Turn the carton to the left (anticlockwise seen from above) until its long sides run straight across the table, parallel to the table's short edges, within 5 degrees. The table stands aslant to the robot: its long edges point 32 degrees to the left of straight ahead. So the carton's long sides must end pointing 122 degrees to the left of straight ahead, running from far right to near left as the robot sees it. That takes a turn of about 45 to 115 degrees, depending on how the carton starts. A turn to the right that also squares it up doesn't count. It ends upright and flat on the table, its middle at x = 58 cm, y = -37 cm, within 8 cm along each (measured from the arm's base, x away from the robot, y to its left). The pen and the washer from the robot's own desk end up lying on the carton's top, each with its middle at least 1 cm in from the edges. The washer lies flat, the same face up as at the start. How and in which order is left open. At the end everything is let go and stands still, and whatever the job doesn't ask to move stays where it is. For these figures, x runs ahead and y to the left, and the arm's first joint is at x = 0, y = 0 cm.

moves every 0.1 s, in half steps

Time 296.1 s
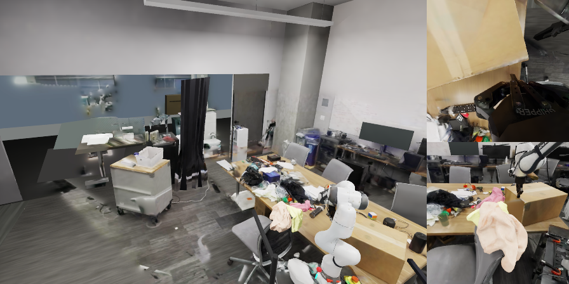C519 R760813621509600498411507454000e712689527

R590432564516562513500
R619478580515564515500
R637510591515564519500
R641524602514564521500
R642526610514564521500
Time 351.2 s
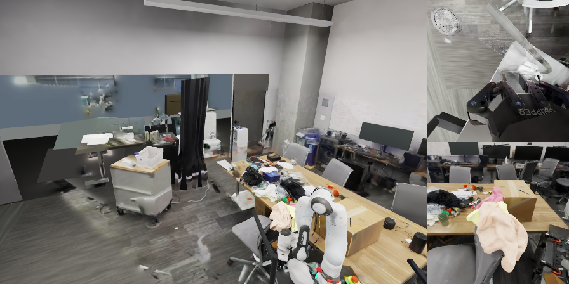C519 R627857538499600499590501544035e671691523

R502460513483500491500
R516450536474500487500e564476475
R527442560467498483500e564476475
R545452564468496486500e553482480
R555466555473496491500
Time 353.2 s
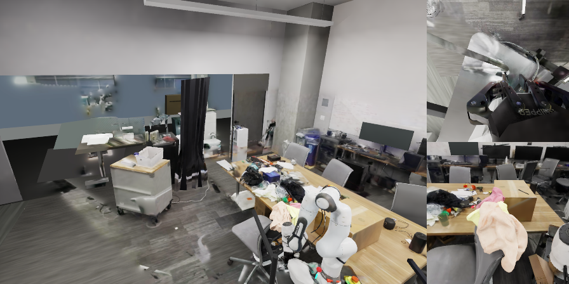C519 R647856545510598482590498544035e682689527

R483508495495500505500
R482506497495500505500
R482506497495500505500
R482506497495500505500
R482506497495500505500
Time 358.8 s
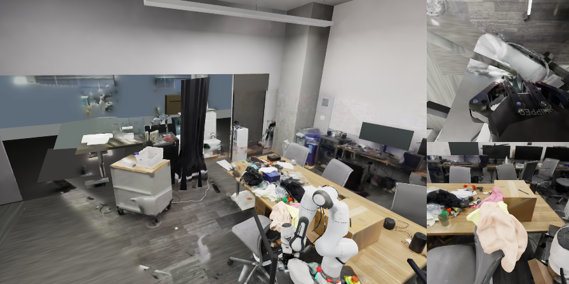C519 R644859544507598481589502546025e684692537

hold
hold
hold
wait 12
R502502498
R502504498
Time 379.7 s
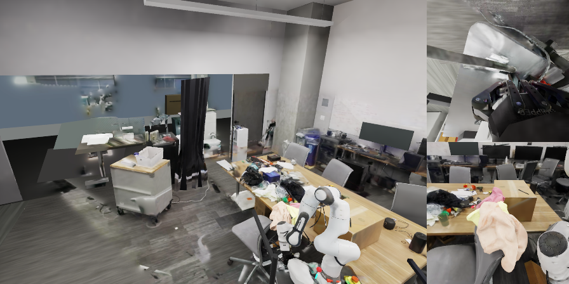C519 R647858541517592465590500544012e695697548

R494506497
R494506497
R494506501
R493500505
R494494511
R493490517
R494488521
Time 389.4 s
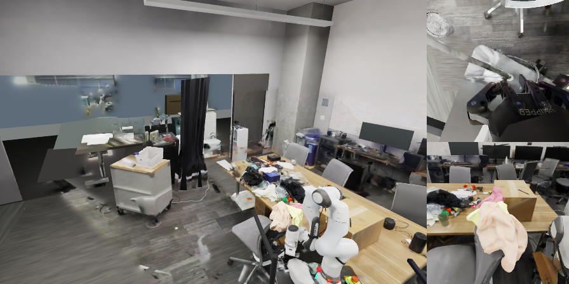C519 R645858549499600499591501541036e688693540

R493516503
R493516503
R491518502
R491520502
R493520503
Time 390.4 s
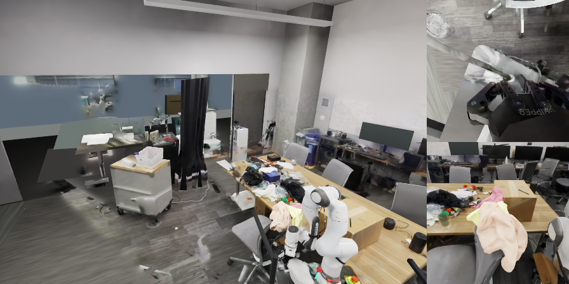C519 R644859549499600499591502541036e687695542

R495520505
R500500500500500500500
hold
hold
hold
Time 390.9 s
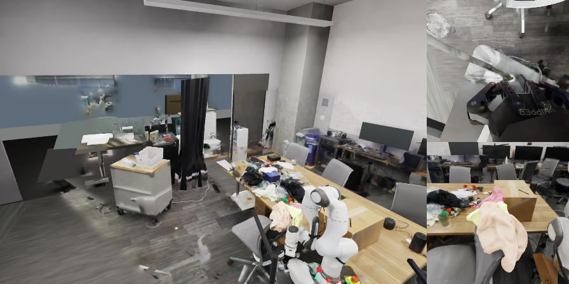C519 R644859548498600499591502541036e687695543

hold
R502500500500500500465
R502500502500500500465
R502500500500500500468
R502502500500500498478
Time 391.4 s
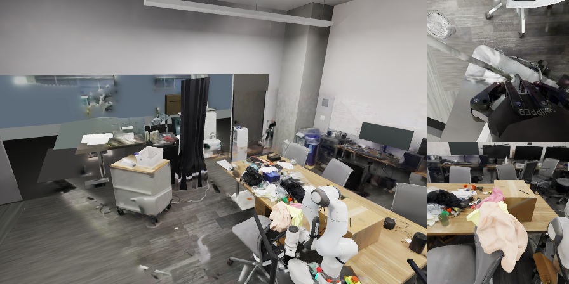C519 R644859549498600499591502541019e687695542

R500502500500500498481
R500502500500500498481
R500502500500500498481
hold
hold
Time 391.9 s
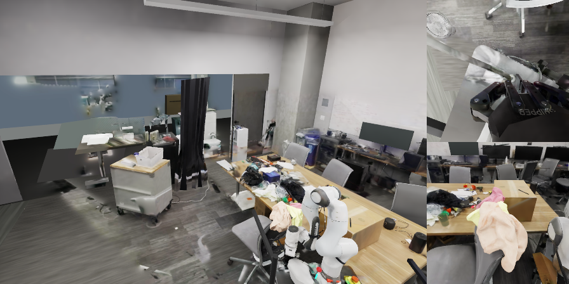C519 R644859549498600499591502541019e687695542

hold
hold
hold
hold
R504502503
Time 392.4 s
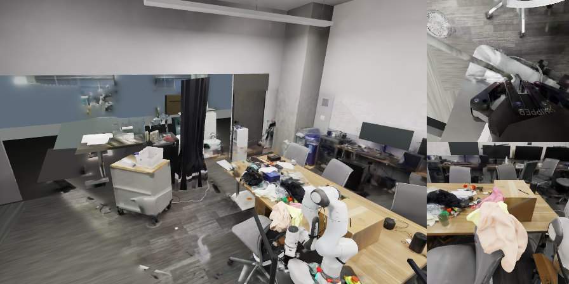C519 R644859548498600499591502541019e687695542

R504502503
R504502503
R504502503
R504502503
R504502503
R504502503
R504502503
R504500503
R503498505
R501496504
R501494504
R499490506
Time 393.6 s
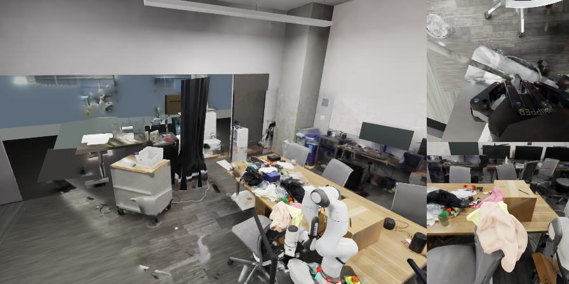C519 R644859549499600499592502540019e687694541

R497484507
R491476513
R490470519
R486458530
R484448542
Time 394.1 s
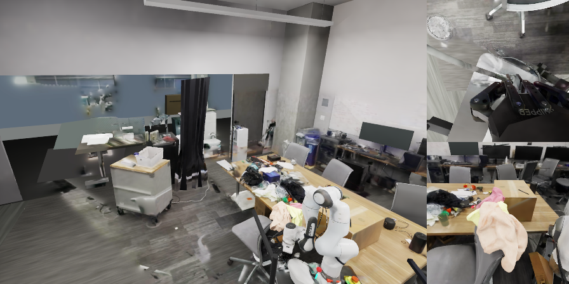C519 R640855552498600497592503539019e688692536

R484436550
R489426557504496499490
R495406560505496497490e633488462
R495384568e692504486
R493358582e743522495
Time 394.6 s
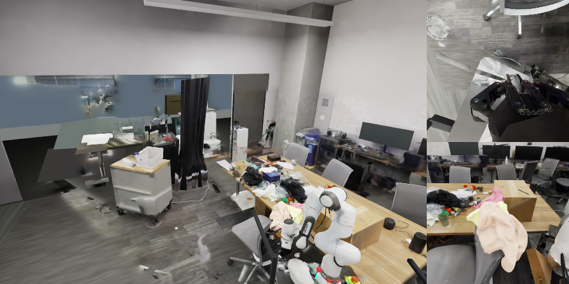C519 R641849555503600497591498541019e694689527

R484326603505498507490e780540494
R499296632510514514490e815558472
R520276652513532519490e825576442
R558278656517546519490e812590411
R584294646518552522490e772600387
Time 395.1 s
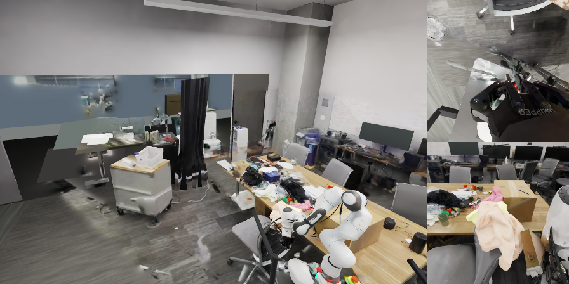C519 R646832562508599493593495536019e723692526

R602326636519554520490
R615362601515552515490
R624398577515552509490
R631418570513552505490
R642436566514554503490e568572389
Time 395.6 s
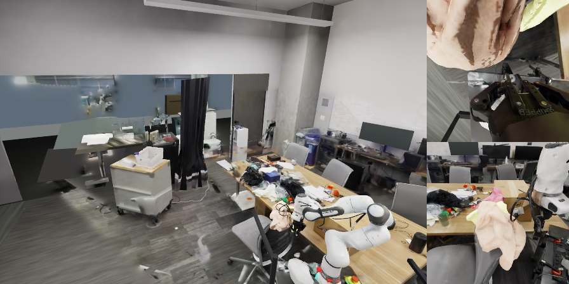C519 R670810578499600494600501503019e752706503

R652448566514556501490e555568392
R661456563514558501490
R663462562512558500490
R666464560512558500490
R668466558512558500490e511542421
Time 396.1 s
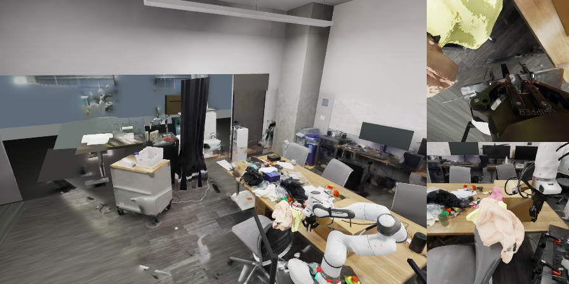C519 R696808584498600495596500471019e757714487

R670468561513558498490e506534436
R671468563511558498490
R672468569511558498490
R673468574509558496490
R674470580509556494490
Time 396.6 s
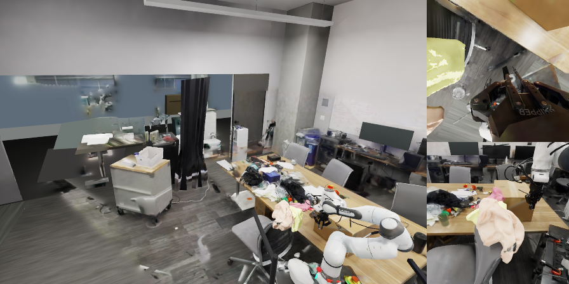C519 R720806591495600497583502445019e757717480

R673472584508556491490
R672472592506556489490
R666472601506554489490
R660472614507554487490
R654472619507554487490
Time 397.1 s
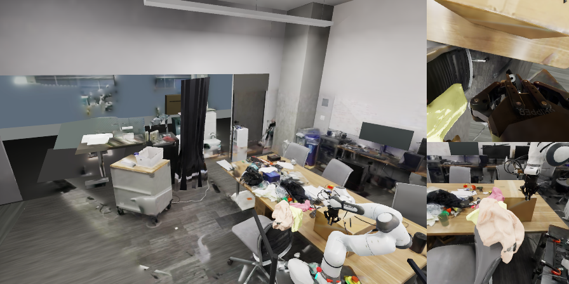C519 R748806603495600498560502420019e758715487

R652470623504554489490
R651468625504554489490
R649466624506556491490
R647464624506556491490
R641472616505554493490
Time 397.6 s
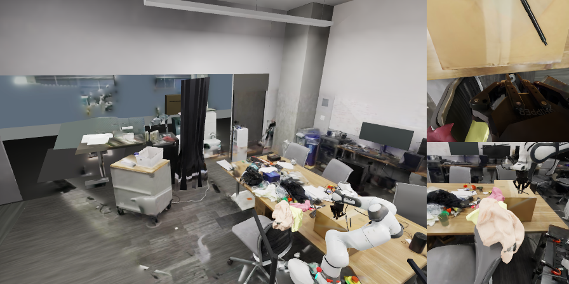C519 R770806622498600498535499406019e760714505

R636480609505552493490
R603504581505538495490
R572528550505526497490
R545532529504516499490
R533532520506512499490
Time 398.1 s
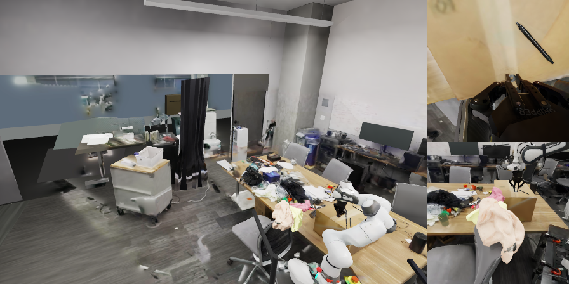C519 R781811631499600497520497402019e761717518

R531518520508510500490
R532506522509510498490
R532496522509508496490e503506505
R532492522509508496490e501504504
R533490520507508495490
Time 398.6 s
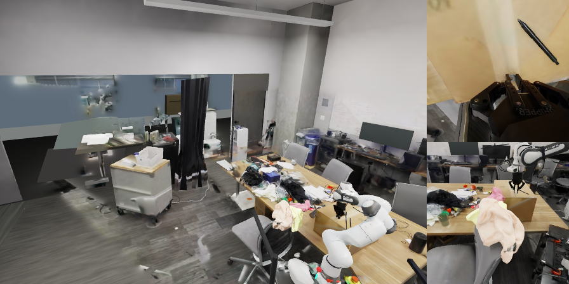C519 R781814631498600497519498402019e762718518

R533490519507508495490
R533488519507508495490
R531488518507508495490
R531488518507508495490
R531488518507508495490
R531488518507508495490
R531488518507508495490
R528490513505506495490
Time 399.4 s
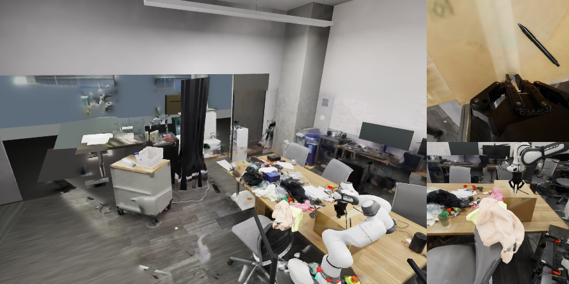C519 R783813633498600499517499401019e762718519

R520494510505504497490
R511498504
R507500503
R504500501
R504500501
R504500501
R504500501
R504500501
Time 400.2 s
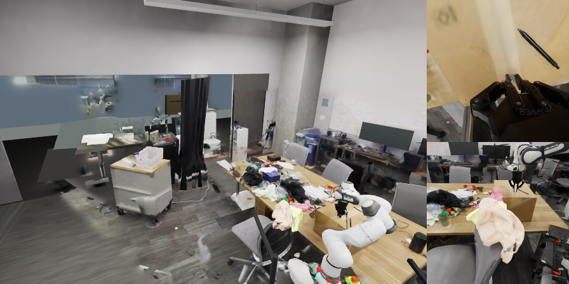C519 R784812634499600500516501401019e762718519

R504502501
hold
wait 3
R500508500
R500514500
R498516500
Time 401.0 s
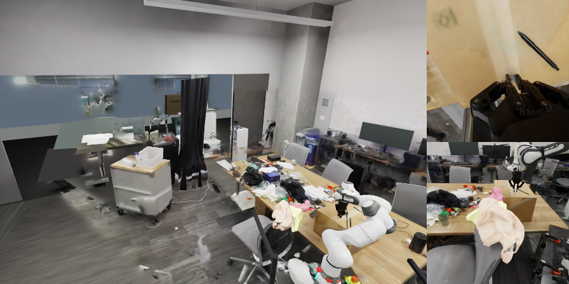C519 R786813634500600500515500401019e762719519

R496518499
R494522501
R492518500
R492518500
R492516499
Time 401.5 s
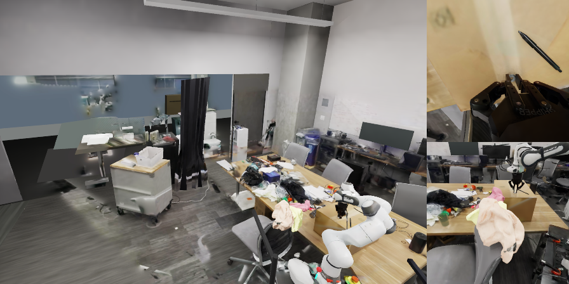C519 R786815634500600500515500401019e762719519

R492516499
R492516499
R492516499
R492516500
R490516500
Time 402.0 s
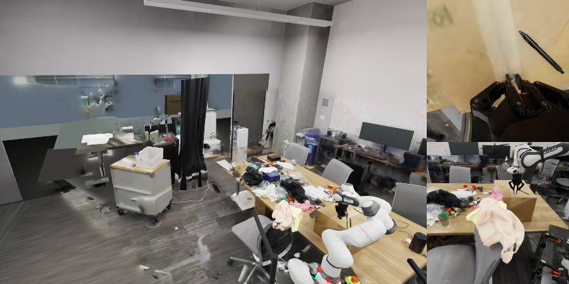C519 R786817634500600500515500401019e763720519

R490516500
R490516500
R492516499
R492516499
R492516499
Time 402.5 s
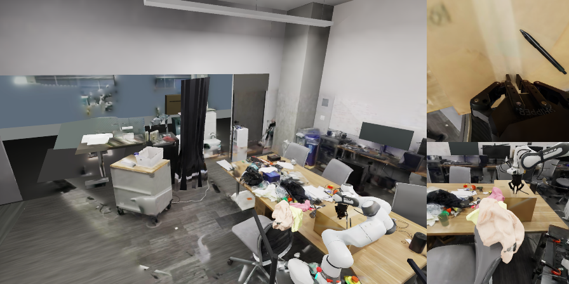C519 R786818634500600500515500401019e763720520

R492520499
R492522499
R500500500500500500490
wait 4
R500498500
R500498500500500500517
R500498500500500500517
R500498500500500500517
R498500498500500500508
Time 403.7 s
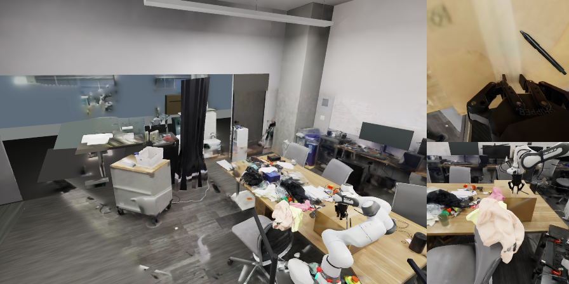C519 R786818634501600501515500401036e763720520

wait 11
R498480500
R498460500
R498426498500518502500
R499398494498536502500
R484376489495554503465
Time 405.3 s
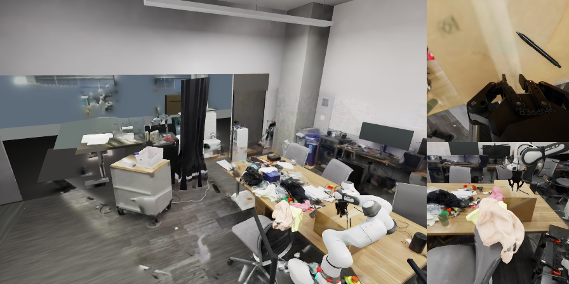C519 R785810635500600503505503400034e761718518

R468364488493564503465
R438364486494572501469e408404501
R418368482492576500478e394396500
R404374478492578499486
R399380473490578498495
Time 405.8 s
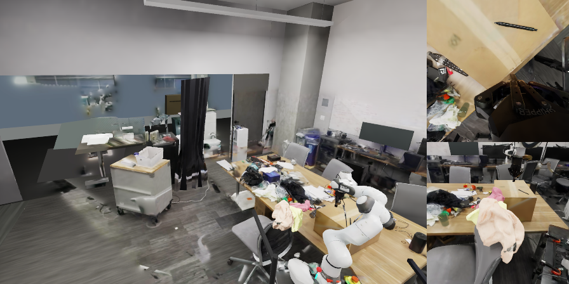C519 R772786637497600504460503408000e750705517

R398386468491578496500
R398392468490580498500
R393402472490580498500
R387410474490582498500
R382424478491584496500e379446495
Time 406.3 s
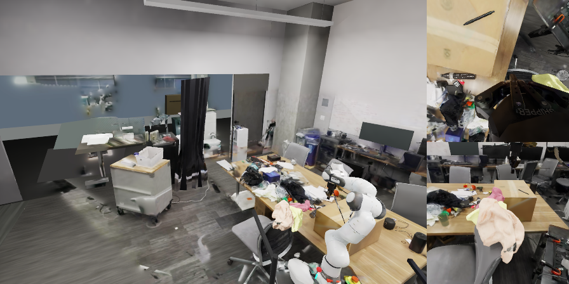C519 R750766635498600503421500439000e732693515

R379436481493586497500
R376452487492588499500
R374462490494588501500
R371470492494588501500
R369474493495590503500
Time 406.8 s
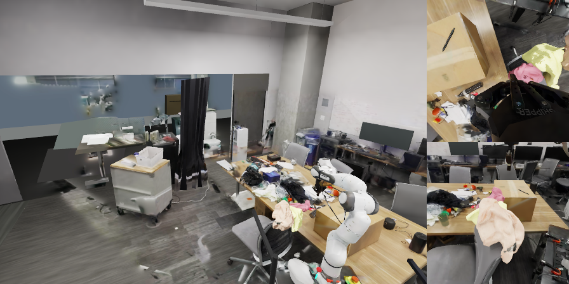C519 R725757635501600502400501491000e720688513

R366478497495590503500
R366482499495590503500
R366482499495590503500e461492515
R365482501495590503500e460494519
R364482500497590504500
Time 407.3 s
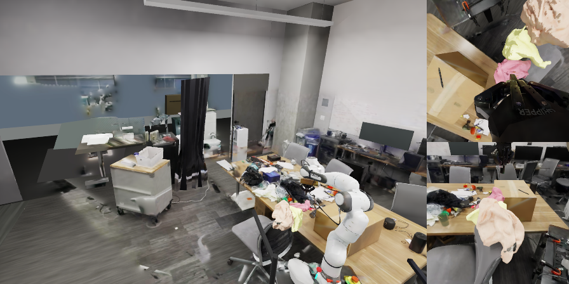C519 R699756635501600502412500547000e713687515

R360478500497590504500
R363476502497580504500
R369476504497570504500
R389476507495546503500
R405476508497526504500
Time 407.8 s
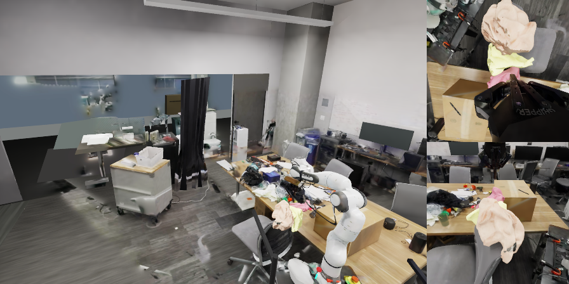C519 R676755634501600502440499580000e706686517

R437476508497514504500
R464476507497506504500
R480476506497504504500
R487474504
R489474504
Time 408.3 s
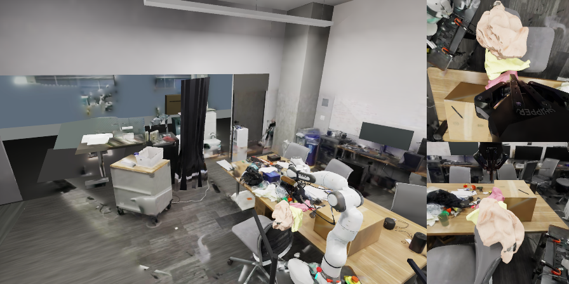C519 R671755635502600502444500583000e703686519

R489476502
R489476502
R489476502
R489476502
R489476502
R489476502
R491480502
R495486503
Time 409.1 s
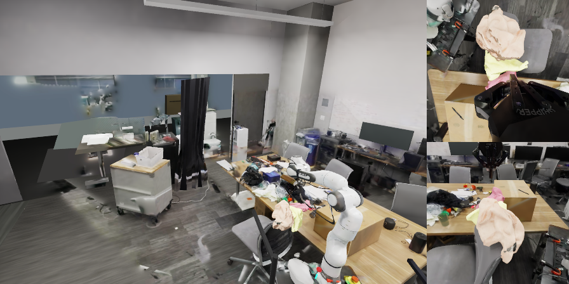C519 R670753635500600501445499583000e703686519

R497496504
hold
hold
hold
hold
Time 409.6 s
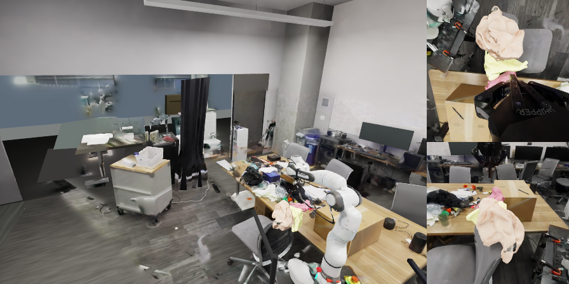C519 R670752635500600501445500584000e702686520

hold
hold
hold
hold
hold
R490516486
